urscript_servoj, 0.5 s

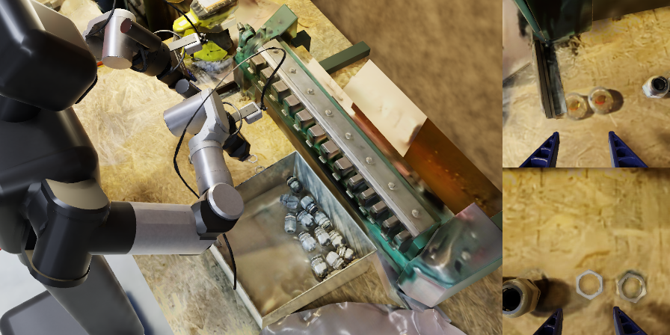R joints -64 -22 61 -90 -30 85 -16, 451 -9 56, 50 1 -86, 2 -100 0, 38. L joints -21 34 -12 -130 26 93 64, 422 188 141, 60 -12 -79, -20 -98 0, 38. Camera 41 -701 1281, 27 45 -85, 85 -53 0
servoj([-1.1084, -0.3881, 1.0663, -1.5706, -0.5243, 1.4767, -0.2851]) # right
rq_move(162) # right
servoj([-0.3610, 0.6014, -0.2051, -2.2718, 0.4467, 1.6271, 1.1085]) # left
rq_move(161) # left

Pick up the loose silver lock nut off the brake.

servoj([-1.1059, -0.3780, 1.0717, -1.5388, -0.5195, 1.4535, -0.2915]) # right
rq_move(164) # right
servoj([-0.3686, 0.6385, -0.2267, -2.2720, 0.4637, 1.6090, 1.0725]) # left
rq_move(163) # left
